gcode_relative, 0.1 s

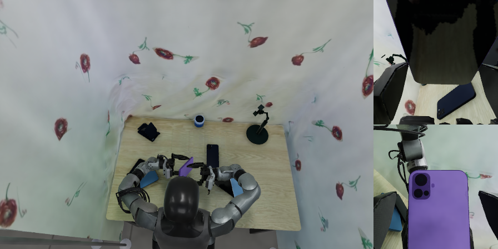R 203 -1 217, -18 97 15, 66 1 75, 81. L 260 10 168, 2 -100 2, -65 -3 -76, 70. Camera -86 -6 1206, 48 3 -87, 9 -100 1

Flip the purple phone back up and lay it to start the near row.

T1 G91 G1 X0.1 Y0.6 Z0.1 A0.0 B0.0 C0.0 S81.8
T2 G91 G1 X0.0 Y0.0 Z0.0 A0.0 B0.0 C0.0 S29.6
